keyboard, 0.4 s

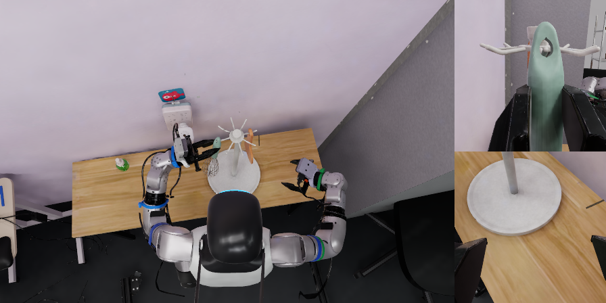R 213 1078 304, -76 56 34, 42 1 91, 80. L -35 871 328, 93 -26 25, 25 -2 -97, 19. Camera 1249, 0 94 34, 100 0 0

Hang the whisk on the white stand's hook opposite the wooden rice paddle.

L> d8 f3 w2 i1 l4 x19
